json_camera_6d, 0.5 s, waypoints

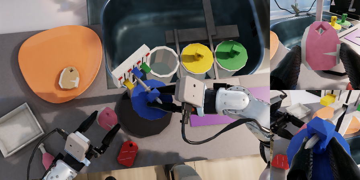R 44 18 624, -92 -4 38, 15 -96 25, 19. L -73 79 701, 59 -74 31, 81 55 -21, 52. Camera 803, 0 -26 -97
{"right": {"position": [0.044, 0.018, 0.624], "rotation": [-0.355, -0.290, -0.889, 0.150, -0.956, 0.252], "gripper": 0.019}, "left": {"position": [-0.073, 0.079, 0.701], "rotation": [0.020, -0.375, -0.927, 0.806, 0.554, -0.207], "gripper": 0.052}}

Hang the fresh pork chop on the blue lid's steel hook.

{"right": {"position": [0.044, 0.018, 0.624], "rotation": [-0.354, -0.289, -0.889, 0.149, -0.956, 0.251], "gripper": 0.008}, "left": {"position": [-0.021, 0.081, 0.688], "rotation": [-0.096, -0.142, -0.985, 0.687, 0.707, -0.169], "gripper": 0.041}}
